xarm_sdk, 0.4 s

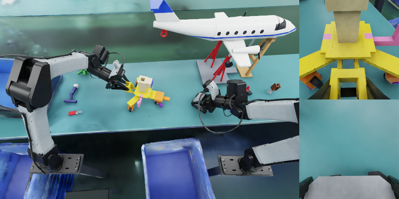R 305 -240 40, 50 64 -59, 76 -65 -6, 82. L 345 114 91, -21 -84 -50, -97 25 0, 32. Camera -85 -3 714, 49 1 -87, 1 -100 -1
right.set_servo_cartesian([305.0, -240.4, 40.5, -173.7, -53.9, 44.6])
right.set_gripper_position(710)
left.set_servo_cartesian([345.0, 113.7, 90.7, -179.6, -60.1, -104.6])
left.set_gripper_position(277)

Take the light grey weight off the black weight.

right.set_servo_cartesian([266.8, -198.7, 86.7, -180.8, -58.7, 63.7])
right.set_gripper_position(608)
left.set_servo_cartesian([344.9, 113.8, 90.5, -179.6, -60.1, -104.7])
left.set_gripper_position(173)
